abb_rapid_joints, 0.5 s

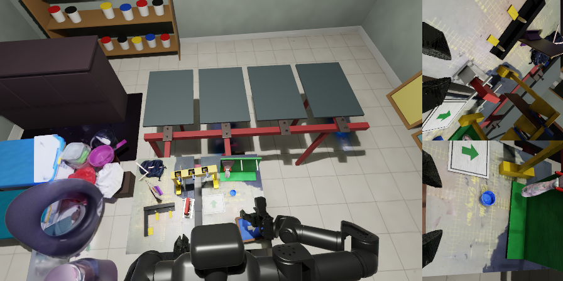R joints -38 -84 87 -144 -92 5 -48, 276 -198 129, 49 19 -85, 16 -98 -13, 63. L joints 38 44 -60 -104 45 -63 33, 156 181 75, 90 -4 -44, 25 -76 59, 27. Camera 66 -2 1351, 48 0 -88, -4 -100 -2
T_ROB_R: MoveAbsJ [-37.7,-84.1,87.4,-144.4,-92.0,5.3,-48.3], vmax, fine, tool0;
T_ROB_R: g_MoveTo 63.2;
T_ROB_L: MoveAbsJ [37.9,44.4,-59.9,-104.3,44.7,-63.5,33.2], vmax, fine, tool0;
T_ROB_L: g_MoveTo 27.3;

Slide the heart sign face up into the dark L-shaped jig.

T_ROB_R: MoveAbsJ [-42.4,-95.4,83.2,-143.9,-87.8,14.2,-36.4], vmax, fine, tool0;
T_ROB_R: g_MoveTo 62.4;
T_ROB_L: MoveAbsJ [33.7,50.3,-76.7,-104.2,85.8,-59.6,-17.3], vmax, fine, tool0;
T_ROB_L: g_MoveTo 27.6;
